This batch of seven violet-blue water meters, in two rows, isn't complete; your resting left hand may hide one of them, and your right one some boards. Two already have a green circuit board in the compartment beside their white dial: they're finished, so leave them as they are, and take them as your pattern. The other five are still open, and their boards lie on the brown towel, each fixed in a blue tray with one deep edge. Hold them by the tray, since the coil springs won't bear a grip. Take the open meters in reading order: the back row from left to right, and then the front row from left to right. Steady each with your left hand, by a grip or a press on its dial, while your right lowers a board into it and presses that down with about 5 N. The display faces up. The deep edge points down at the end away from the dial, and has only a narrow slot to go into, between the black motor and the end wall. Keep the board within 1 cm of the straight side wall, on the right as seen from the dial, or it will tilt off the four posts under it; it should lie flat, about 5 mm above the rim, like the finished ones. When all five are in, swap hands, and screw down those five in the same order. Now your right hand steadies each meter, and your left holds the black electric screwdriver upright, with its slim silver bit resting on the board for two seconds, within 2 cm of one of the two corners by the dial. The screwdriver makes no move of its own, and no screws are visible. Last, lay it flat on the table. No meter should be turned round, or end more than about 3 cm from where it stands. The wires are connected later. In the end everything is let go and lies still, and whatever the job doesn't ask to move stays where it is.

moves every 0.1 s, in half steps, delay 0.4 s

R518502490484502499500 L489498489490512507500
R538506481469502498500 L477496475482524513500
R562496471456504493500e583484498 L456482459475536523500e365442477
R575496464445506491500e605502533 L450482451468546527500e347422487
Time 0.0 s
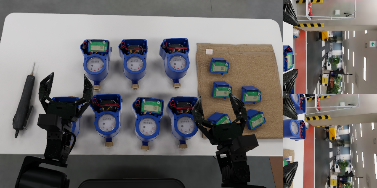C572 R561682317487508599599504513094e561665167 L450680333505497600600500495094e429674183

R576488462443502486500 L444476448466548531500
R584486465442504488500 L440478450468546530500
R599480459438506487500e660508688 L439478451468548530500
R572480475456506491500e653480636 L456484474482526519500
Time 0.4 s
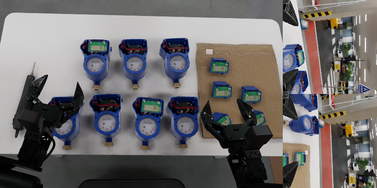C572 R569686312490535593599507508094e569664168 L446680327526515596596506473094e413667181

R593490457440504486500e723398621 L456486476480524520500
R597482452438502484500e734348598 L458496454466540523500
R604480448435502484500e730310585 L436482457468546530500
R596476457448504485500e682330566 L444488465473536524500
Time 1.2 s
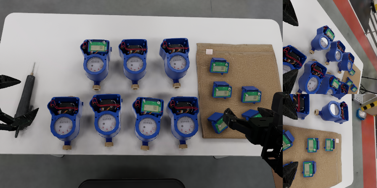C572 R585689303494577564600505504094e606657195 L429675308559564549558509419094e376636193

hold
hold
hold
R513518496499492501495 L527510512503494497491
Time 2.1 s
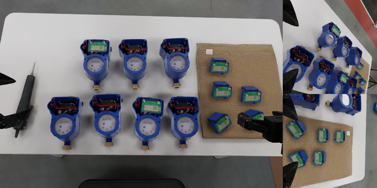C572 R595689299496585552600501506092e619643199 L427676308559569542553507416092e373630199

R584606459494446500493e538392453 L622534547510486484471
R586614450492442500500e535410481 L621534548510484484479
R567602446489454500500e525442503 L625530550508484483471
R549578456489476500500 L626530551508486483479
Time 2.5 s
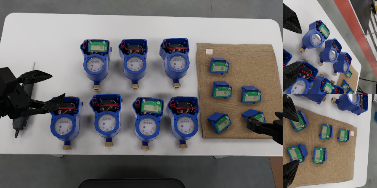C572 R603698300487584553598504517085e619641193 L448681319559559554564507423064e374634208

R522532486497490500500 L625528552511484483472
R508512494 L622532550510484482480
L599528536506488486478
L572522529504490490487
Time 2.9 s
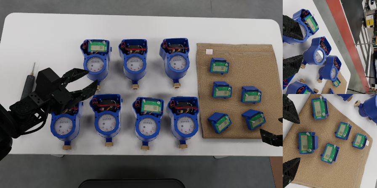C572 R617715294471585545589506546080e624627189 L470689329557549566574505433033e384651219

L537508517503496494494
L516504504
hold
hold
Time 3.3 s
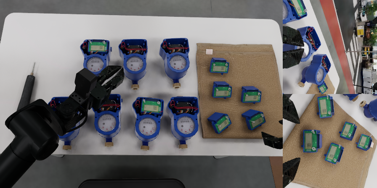C572 R619717293470585543587506548080e625626190 L491694339554539575581501442003e402668224

hold
hold
hold
hold
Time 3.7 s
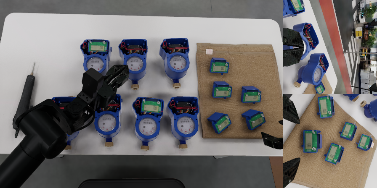C572 R619718293470585543587506549080e624627189 L494695340554537576582500442000e406670225

hold
R497506506509502506500
R493514513520502511500
R493524513526504514500
R492526514528504517500
R490526516530504518500
R490528516530504518500
R490526516524504515500
R492526517519504513500
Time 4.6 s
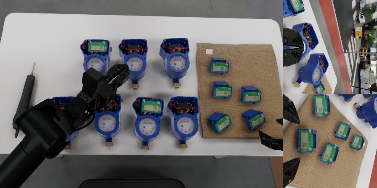C572 R617720296465575555587505549080e621632186 L494695340554537576582500442000e406670225

R492522517510502507500
R492524514
R496510510501500501479
R499502504501500501479
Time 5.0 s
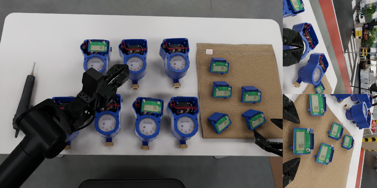C572 R615725299458559569587505548080e615642184 L494695340554537576582500442000e406670225

R500498503501500501483
R500498503501500501489
R500498503500500500489
R500498503500500500489
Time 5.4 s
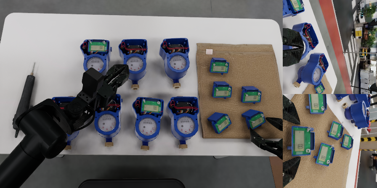C572 R614729301457556571587506548074e613647187 L494695340554537576582500442000e406670225

hold
hold
hold
hold
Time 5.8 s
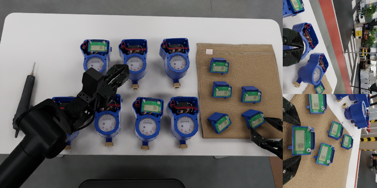C572 R614729301457556571587506548071e613647187 L494695340554537576582500442000e406670225

R499470501 L510518515
R500442500 L522536532
R485402513500502497490 L529550542
R469384520497504497490 L532554548
R434382539496504496490 L520544531
R416400549491508494490 L507534513
R395414556489506494490 L499524501
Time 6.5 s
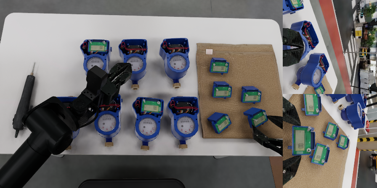C572 R613721301458557571588507547071e615643185 L497699344554537576582500442000e410671228

R390420563489506494490 L497520494
R383438571490508493490 L497512494
R379458572489508492490 L497510494
R375480571486508494490 L499510496
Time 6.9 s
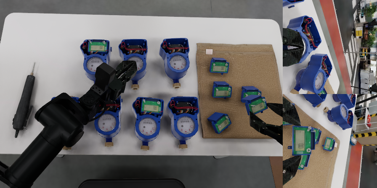C572 R604704308463561570591507541071e618635182 L501706349554537576582500442000e415673231

R382488575487508493490e483536657 L499510496
R428498547491504494490e476540599 L499508496
R410492555491506497490 L499508496
R396494566489512494490 L497508497
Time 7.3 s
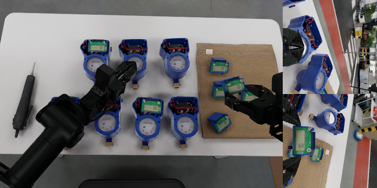C572 R579692322473570566595507531071e623636204 L501707349554536576582500442000e415673231

R365492575487508499490 L497508497
R371492578486510497490 L497508497
R375500576484512496490 L497508497
R372504573486512494490 L497508497
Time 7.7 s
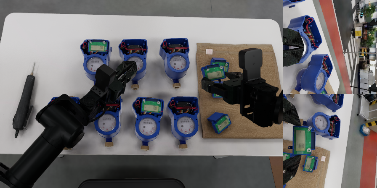C572 R563692333482577561597505523071e616644229 L501707349554536576582500442000e415673231

R375510571486512494490 L497508497
R375514568484510496490 L497508497
R404514555487510496490 L497508497
R428510542490508496490 L497508497
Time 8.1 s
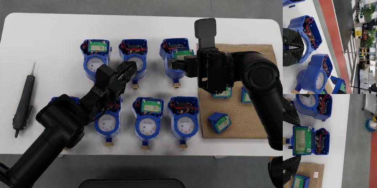C572 R539692348490584554599504514071e594650256 L501707349554536576582500442000e415673231

R466506523494504497490e466468529 L497508497
R487500507e496482513 L497508497
R506502503 L497508497
R503504500 L497508497
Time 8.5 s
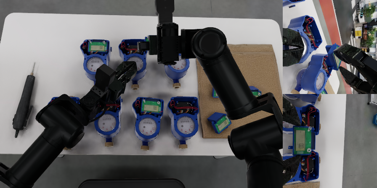C572 R517695360496588546600502506071e571646272 L501707349554536576582500442000e415673231

L497508497
L497508497
L497508497
L497508497
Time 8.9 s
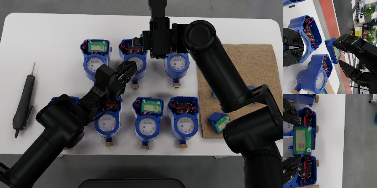C572 R514695362496589545600501505071e567642275 L501707349554536576582500442000e415673231

L497508497
L497508497
L497508497
L497508497
L497508497
R479504504 L497508497
R458508506 L497508497
R436512508 L497508497
R435514509500496500490 L497508497
R458522506e479480513 L497508497
R480530503e496486507 L497508497
R503534506 L497508497
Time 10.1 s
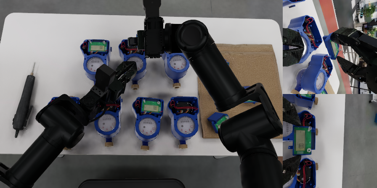C572 R509697363497589545600501505071e564641276 L501707349554536576582500442000e415673231

R503532508 L497508497
R500524506 L497508497
R499520501 L497508497
R500520497 L497508497
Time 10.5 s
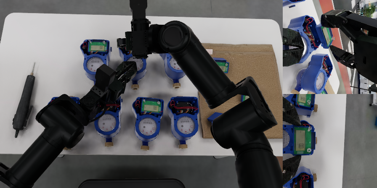C572 R501702364496589545600502506071e559639278 L501707349554536576582500442000e415673231

R500522494e510498501 L497508497
R500526494e510496501 L497508497
R503526500 L497508497
R501518499 L497508497
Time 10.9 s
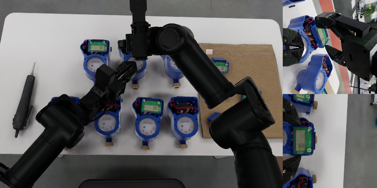C572 R502706365496589545600501507071e558638278 L501707349554536576582500442000e415673231

R501508499 L497508497
R497502497 L497508497
L497508497
L497508497
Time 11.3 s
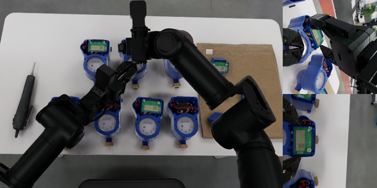C572 R502711365496589545600501506071e559638278 L501707349554536576582500442000e415673231

L497508497
L497508497
L497508497
L497508497
L497508497
L497508497
L497508497
L497508497
R500500500500500500514 L497508497
R500498500500500500509 L497508497
R500496500500500500507 L497508497
R500492500 L497508497
R500478503500500500494 L497508497
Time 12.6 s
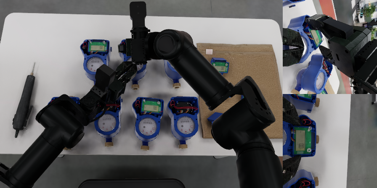C572 R502711365496589545600501506071e559639278 L501707349554536576582500442000e415673231

R500466506500500500494 L497508497
R499474510501500501474 L497508497
R499488510501500501477e506482508 L497508497
R503506503500500500482e509486506 L497508497
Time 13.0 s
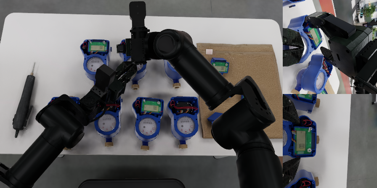C572 R501711364496589545600501507079e559638278 L501707349554536576582500442000e415673231

R513514501501500496493 L497508497
R511518497 L497508497
R508514494 L497508497
R508510497 L497508497
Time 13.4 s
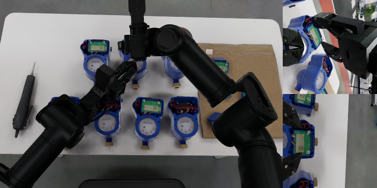C572 R500707365495589545600502507057e559636279 L501707349554536576582500442000e415673231

R507506499 L497508497
R507506499 L497508497
R507506499 L497508497
R507506499 L497508497
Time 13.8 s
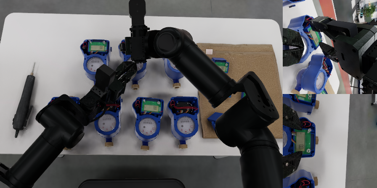C572 R501709365496589545600501507053e560636279 L501707349554536576582500442000e415673231

R507506499 L497508497
R506506500 L497508497
R506506500 L497508497
R506506500 L497508497
R506504500 L497508497
R504504499 L497508497
R504504499 L497508497
R504504499 L497508497
R504476496 L497508497
R503448494 L497508497
R517438483501496504500 L499508499
R535444467504490507500 L499508499
R572472444504486504508 L499508499
R584486426503482506508 L499508499
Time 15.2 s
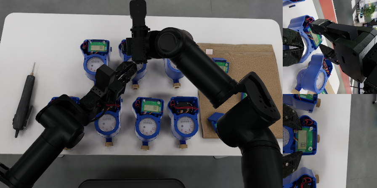C572 R503708363497590544600500506053e563637279 L501707349554536576582500442000e415673231

R594492418504482507506 L499508499
R594492421504482507500 L499508499
R591492418503480506507 L500478494
R594490421504482504507 L503446491
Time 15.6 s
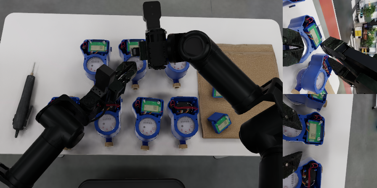C572 R513700354492589545599502514056e579638274 L501707349554536576582500442000e415673231

R597490421506482506506 L545438491499510501500
R597492418504482504500 L590434496500518503500
R600494418503482503507 L626442494497524503500
R595492420504482504507 L640444494497526503500
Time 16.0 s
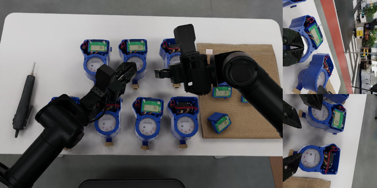C572 R532700338482588544596506527063e603638258 L500707347553539575582500442000e416673232

R598498420504482504505 L616454499497522503500
R597508418503482503500 L589460500500516503500
R595528417501482501507 L545472505503508500500
R591546416500482503507 L520476505e496488521
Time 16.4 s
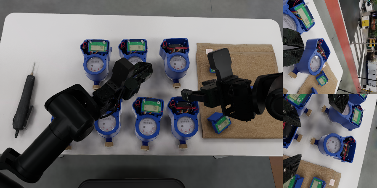C572 R552700321473586543591509540069e622626238 L518700344560545566574500433000e421672240

R585566416499484504506 L502482510e487488516
R585576421499488501500 L503480511
R567566437499492501500e497476497 L506480508
R550548454499494501500e499490504 L504482507
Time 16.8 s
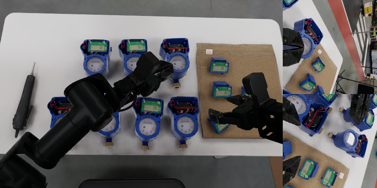C572 R571703306464583542585510552075e631605219 L532697342565548558567499426000e430670248

R525522480 L503484506
R510506496 L503490503e494492509
R497496506 L501494501e494494509
R497496506
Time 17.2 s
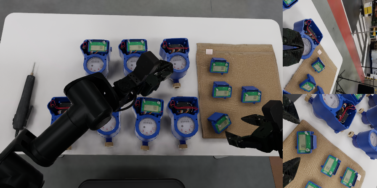C572 R586715292459583539579512560079e631596214 L532696343565548559567500426000e428669250

R496496504
R496496504
R496496504
R496498504
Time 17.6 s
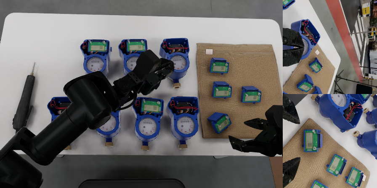C572 R588718290459583538579512560079e631595215 L533695344566546559567500426000e428669251

R497498503
R497498503
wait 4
R493512507507500507500
R486522514516502513500
R486540509517504517500
R485544510520504517500
R487544507516504515500
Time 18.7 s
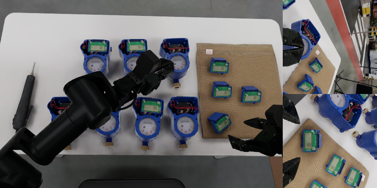C572 R587717292458581540579511561079e631597215 L533695344566546559567500426000e428668251

R490542504511504511500
R493536504506502506500
R494532503
R499518501499500499480
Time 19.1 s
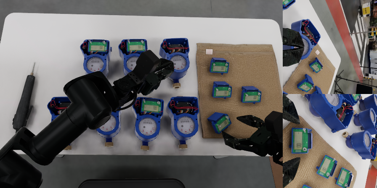C572 R583722296449569552578511561079e631606216 L533695344566546559567500426000e428668251

R500508500499500499480
R503500503500500500483
R501500501500500500489
R503500500500500500489
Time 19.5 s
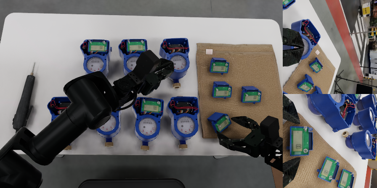C572 R581728297447565555578512561078e631615216 L533695344566546559567500426000e428668251

R503500500500500500489
hold
hold
hold
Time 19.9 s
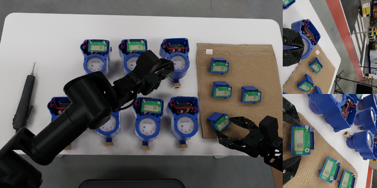C572 R581729297447565554578512561071e631614216 L533695344566546559567500426000e428668251

hold
R500474500 L514518514
R500448500 L529536528
R496410513500502497490 L541552532
R490388521497504497490 L543558536
R478380545494508494490 L529548522
R470390563490514493490 L509534508e506490517
R456402585489516492490 L500522500e490490513
R454416595489516489490 L494520497
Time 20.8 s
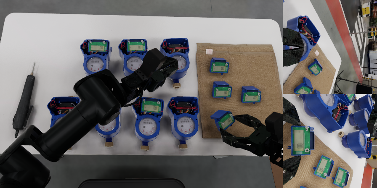C572 R581717298449567554579513560071e631605215 L539702349566546560567500426000e433668253

R447440605489516489490 L496512496
R463464573494510494490 L496512496
R460474578493512496490 L496512496
R466490595484520490490 L496512496e490492510
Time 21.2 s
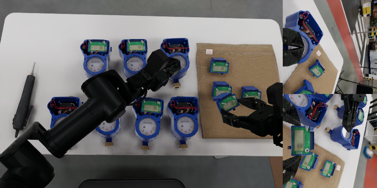C572 R577699310460576552587513548071e631597216 L541707351566546560567500426000e436667256

R438482618484522493490 L496512496e489490511
R446484621484524490490e389580660 L496512496
R445494614483522489490e381532653 L497512497
R446504609482522490490 L497512497
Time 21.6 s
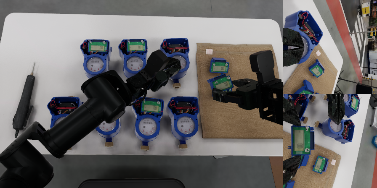C572 R571695325473584547593510536071e627617229 L541707351566545560567500426000e435666256

R452512607480522489490 L497510497
R464514582483518489490 L496510496e489490511
R475510562487514490490 L496510496e489488514
R492506531494508494490 L496510496
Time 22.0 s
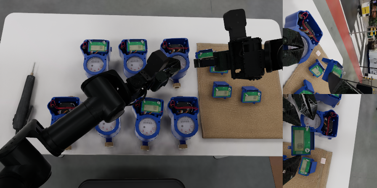C572 R561694348487591540598506519071e606633258 L541707351566545560567500426000e434665257

R497500509 L497510497
R504502499 L497510497
L497510497
L497510497
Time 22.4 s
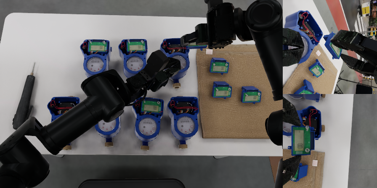C572 R554696363497595531600501507071e586627277 L541707351566545560567500426000e433664258

L497510497
L497510497
L497510497
L497510497
L497510497
L496510496
L496510496
L497510497
R479504504 L497510497
R458508509500498500490 L496510496
R438510512 L496510496
R436508513500496500490 L497510497
R456520510 L497510497
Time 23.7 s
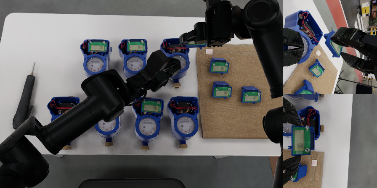C572 R554697364497595531600501507071e585626278 L541707351566545560567500425000e433664258

R479530507 L496510496
R499532507 L496510496
R497530506 L497510497
R499524504 L497510497
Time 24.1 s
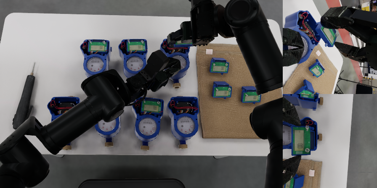C572 R542699366497595531600501509071e577626280 L541707351566545560567500425000e433664258

R499520504 L496510496
R500518500 L496510496
R499520496 L497510497
R500524497 L497510497
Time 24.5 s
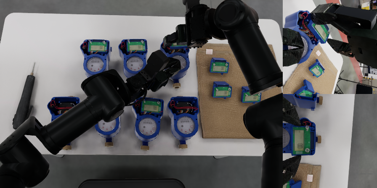C572 R541705367497595531600501509071e574627281 L541707351566545560567500425000e433664258

R501526499 L496510496
R501518499 L496510496
R499506499 L497510497
L497510497
